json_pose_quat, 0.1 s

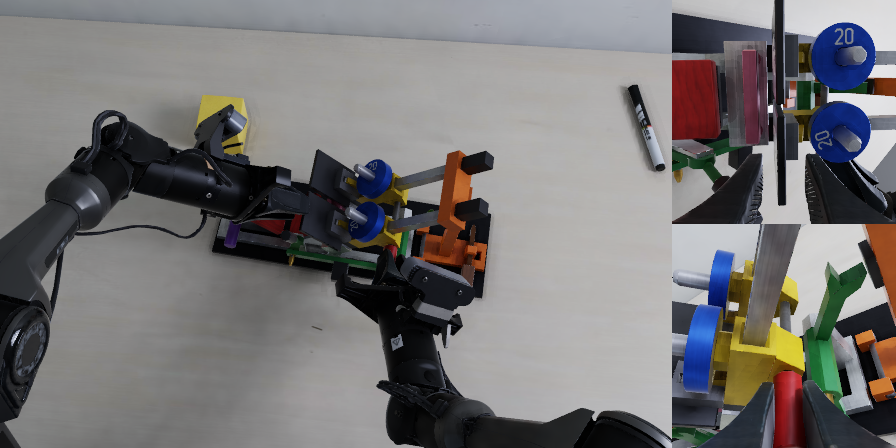R 327 -50 105, 89 18 -42, -6 -86 -50, 15. L 373 79 149, 13 -77 -63, -6 -64 77, 24. Camera -1 -14 951, 40 4 -91, 10 -99 0
{"right": {"position": [0.327, -0.050, 0.105], "rotation": [0.206, -0.826, 0.162, -0.499], "gripper": 0.015}, "left": {"position": [0.373, 0.079, 0.149], "rotation": [0.427, 0.902, 0.002, 0.071], "gripper": 0.024}}

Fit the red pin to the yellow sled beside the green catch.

{"right": {"position": [0.335, -0.051, 0.105], "rotation": [0.205, -0.826, 0.161, -0.500], "gripper": 0.000}, "left": {"position": [0.372, 0.079, 0.149], "rotation": [0.427, 0.902, 0.001, 0.070], "gripper": 0.025}}
